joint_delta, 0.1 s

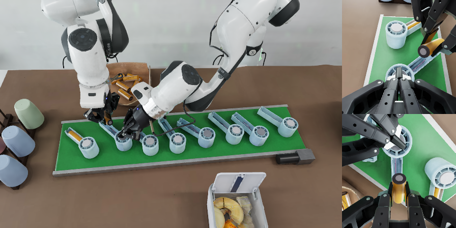R joints 21 2 -3 -125 -1 128 -27, 514 -238 122, 1 -1 -100, 72 -70 1, 21. L joints -14 44 -40 -93 -9 160 55, 565 -183 97, 10 -65 -75, -99 -14 -1, 0. Camera 1055 -47 880, -59 4 -80, 4 100 2

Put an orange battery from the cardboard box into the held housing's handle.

R504510500504505505500479 L502504500492500505504499
